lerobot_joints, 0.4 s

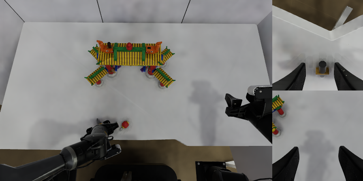R joints -9 50 -48 10 48 -14, 257 -316 232, 70 4 -71, 6 -100 0, 59. L joints -60 90 -37 34 44 71, 185 144 19, 32 14 -94, -41 91 -1, 42. Camera 121 4 750, 29 0 -96, 0 -100 0
{"right_j1.pos": -8.6, "right_j2.pos": 50.2, "right_j3.pos": -47.7, "right_j4.pos": 9.5, "right_j5.pos": 47.6, "right_j6.pos": -14.5, "right_grip.pos": 60, "left_j1.pos": -59.9, "left_j2.pos": 89.7, "left_j3.pos": -37.3, "left_j4.pos": 34.2, "left_j5.pos": 44.2, "left_j6.pos": 70.5, "left_grip.pos": 43}

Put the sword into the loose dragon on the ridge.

{"right_j1.pos": -8.6, "right_j2.pos": 50.2, "right_j3.pos": -47.7, "right_j4.pos": 9.5, "right_j5.pos": 47.6, "right_j6.pos": -14.5, "right_grip.pos": 60, "left_j1.pos": -60.0, "left_j2.pos": 89.7, "left_j3.pos": -36.4, "left_j4.pos": 34.7, "left_j5.pos": 43.9, "left_j6.pos": 69.2, "left_grip.pos": 0}
